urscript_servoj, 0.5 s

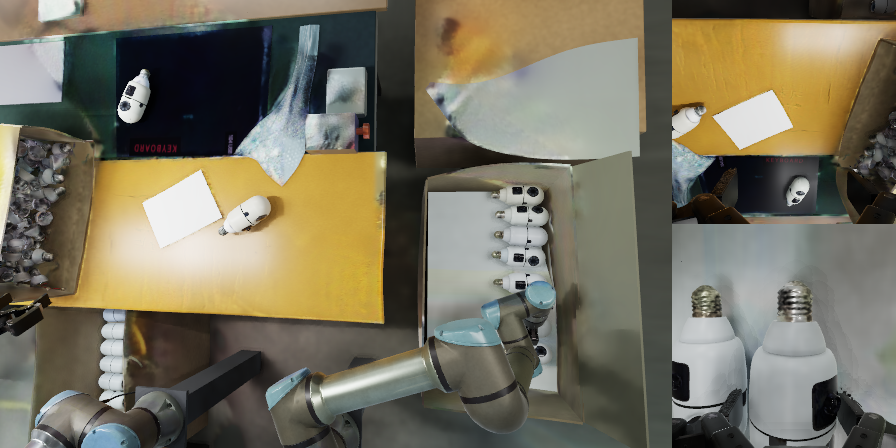R joints 22 -9 80 -156 -116 22, 252 -825 -381, -42 -9 -90, 91 1 -42, 78. L joints 72 -126 113 -104 -82 -16, 377 307 409, 46 0 -89, -1 100 0, 88. Camera 487 -483 1192, 6 19 -98, 2 -98 -19
servoj([0.3765, -0.1562, 1.3899, -2.7304, -2.0198, 0.3818]) # right
rq_move(26) # right
servoj([1.2529, -2.1992, 1.9735, -1.8169, -1.4367, -0.2741]) # left
rq_move(0) # left

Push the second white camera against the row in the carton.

servoj([0.3729, -0.1979, 1.4269, -2.7277, -2.0201, 0.3779]) # right
rq_move(27) # right
